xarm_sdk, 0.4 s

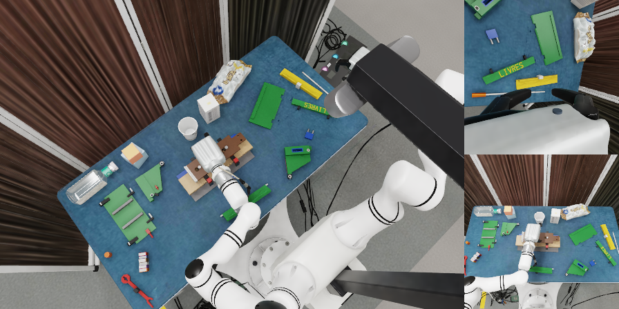R 377 -464 278, 44 28 -86, 86 16 49, 28, tips -10 75 129, -8 125 135, -15 88 81, -33 87 76, -52 92 73. L 485 1 145, 28 -38 -88, 95 0 30, 82, tips -8 49 139, -8 147 147, 6 89 89, 23 90 84, 42 97 82. Camera 139 207 1201, 26 -21 -94, -64 -77 0
right.set_servo_cartesian([377.1, -464.3, 277.8, 150.3, -9.9, 105.9])
right.set_gripper_position(231)
right.move_thumb(-9.5, 74.7, 129.0)
right.move_index(-8.5, 125.5, 134.9)
right.move_middle(-15.0, 88.0, 80.7)
right.move_ring(-32.9, 87.4, 75.9)
right.move_little(-51.9, 92.2, 72.7)
left.set_servo_cartesian([485.3, 0.6, 145.3, 160.9, 21.3, 82.5])
left.set_gripper_position(679)
left.move_thumb(-7.6, 49.4, 138.8)
left.move_index(-7.8, 147.2, 147.3)
left.move_middle(5.6, 89.0, 88.8)
left.move_ring(23.4, 90.3, 84.2)
left.move_little(41.9, 97.1, 81.7)

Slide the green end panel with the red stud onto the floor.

right.set_servo_cartesian([377.0, -464.4, 277.8, 150.3, -9.9, 106.0])
right.set_gripper_position(268)
right.move_thumb(-9.5, 75.1, 128.9)
right.move_index(-8.5, 125.3, 134.9)
left.set_servo_cartesian([496.5, 0.2, 164.1, 145.0, 24.1, 68.5])
left.set_gripper_position(764)
left.move_thumb(-7.7, 48.1, 138.6)
left.move_index(-8.0, 148.6, 147.2)
